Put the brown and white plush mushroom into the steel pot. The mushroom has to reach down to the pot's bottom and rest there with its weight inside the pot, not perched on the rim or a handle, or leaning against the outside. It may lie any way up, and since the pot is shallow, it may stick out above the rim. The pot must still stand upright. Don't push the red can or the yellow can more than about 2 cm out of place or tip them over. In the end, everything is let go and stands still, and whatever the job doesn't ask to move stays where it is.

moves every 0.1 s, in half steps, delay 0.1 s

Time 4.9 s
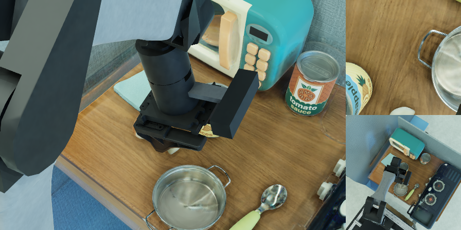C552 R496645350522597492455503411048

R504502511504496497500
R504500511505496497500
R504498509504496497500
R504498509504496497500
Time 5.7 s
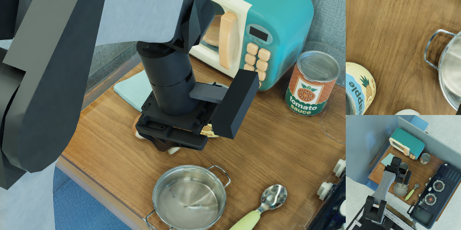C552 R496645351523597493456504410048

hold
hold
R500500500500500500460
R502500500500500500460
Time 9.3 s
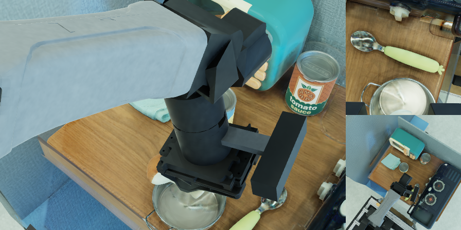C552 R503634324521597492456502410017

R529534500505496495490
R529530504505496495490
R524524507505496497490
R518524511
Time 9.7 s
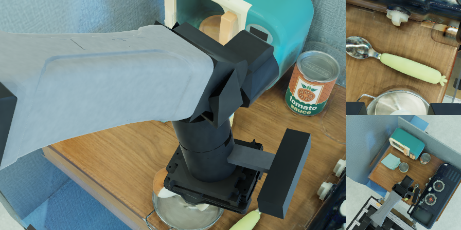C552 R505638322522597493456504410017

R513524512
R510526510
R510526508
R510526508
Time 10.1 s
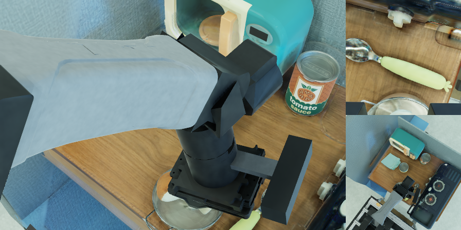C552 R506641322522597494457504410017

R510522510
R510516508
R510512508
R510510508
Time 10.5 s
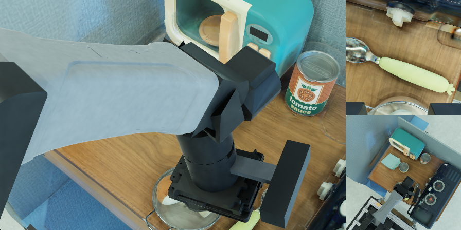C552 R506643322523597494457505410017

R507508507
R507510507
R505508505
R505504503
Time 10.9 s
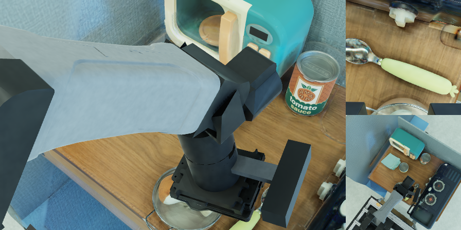C552 R507644323523597494457505410017

hold
hold
hold
hold
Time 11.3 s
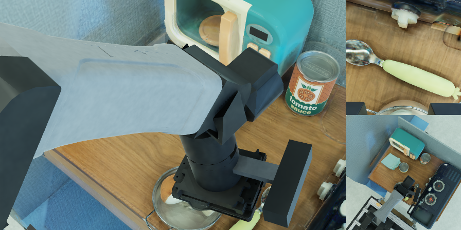C552 R507644323523597495457505410017

R500500500500500500517
R500500500500500500517
R500500500500500500516
hold
hold
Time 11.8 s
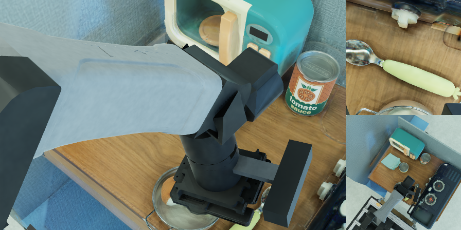C552 R507644323523597495457505410033

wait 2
R500480500
R500462500
R498416500
R499372504
R487364509
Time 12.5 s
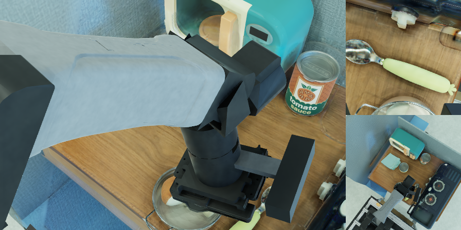C552 R508636324523597494457505410033

R469380506
R451424498495502505540
R446452495491502508540
R462470491493504506527
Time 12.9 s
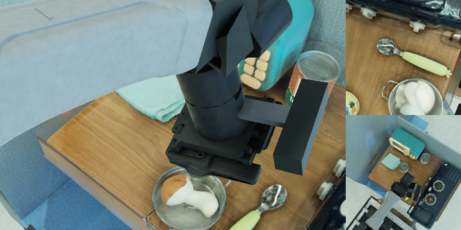C552 R505622327524597497459507409068

R480474492496506501505
R493478493500506498500
R498478498501506496500
R500478500501504494500
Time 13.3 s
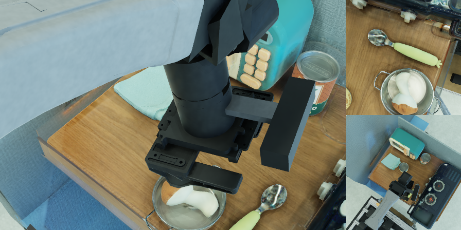C552 R502622326521598494458503409073

R500478502503504493500
R500480502503502493500
R500488500
R502494498
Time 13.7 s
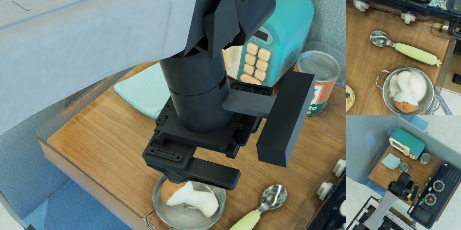C552 R502619326524597495457506410073

R500500498
R500502500
hold
hold
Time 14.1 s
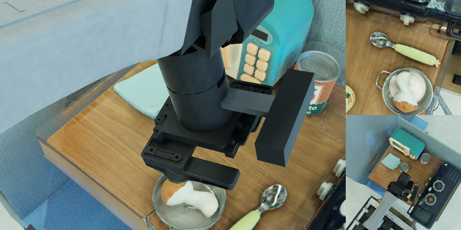C552 R502619326524597494457505410073

hold
hold
hold
hold
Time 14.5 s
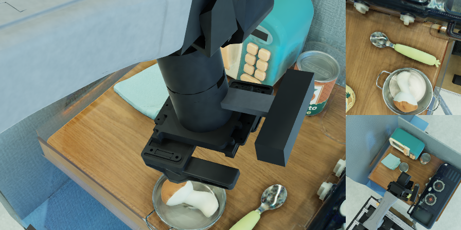C552 R502619326524597494457505410073

hold
hold
hold
hold
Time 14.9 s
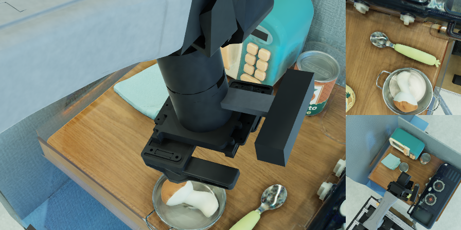C552 R502619326524597494457505410073

hold
hold
hold
hold
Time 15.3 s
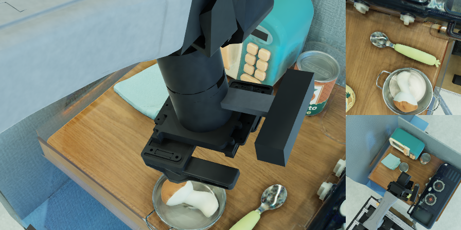C552 R502619326524597494457505410073

done
